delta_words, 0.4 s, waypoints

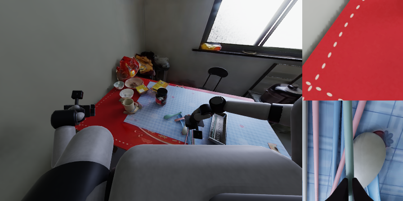R 257 554 296, 1 100 0, -99 1 14, 3. L -406 427 352, -32 63 70, 95 22 24, 89. Base. Camera 627, 0 71 71, 100 0 0

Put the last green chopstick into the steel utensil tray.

R right 144 up 7 away 37 tipaway 1 cw 15 tipright 1 close 3 L right 0 B500500500
